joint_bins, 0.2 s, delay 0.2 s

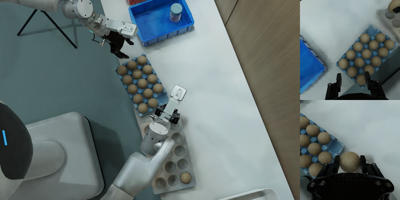R joints 74 20 -83 -62 70 50 8, 604 -2 145, 39 42 -82, 74 -67 0, 39. L joints -66 66 71 -99 -78 53 -4, 515 254 202, 48 -31 -82, -56 -83 -1, 49. Camera 470 -191 1230, 7 22 -97, 96 -29 0

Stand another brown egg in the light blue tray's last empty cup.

125 117 125 141 125 122 131 124 128 128 128 128 128 128 128 180
